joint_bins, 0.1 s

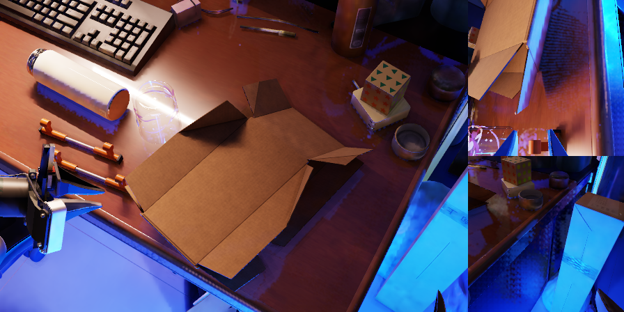R joints 6 2 1 -12 7 -2, 239 -301 96, 96 -2 -27, -1 -100 4, 88. L joints 15 118 80 -57 67 156, 393 243 82, 20 -90 -40, -59 22 -78, 22. Camera -5 6 874, 52 3 -86, 2 -100 -2

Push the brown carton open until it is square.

128 128 128 128 128 128 255 126 134 139 120 125 136 63
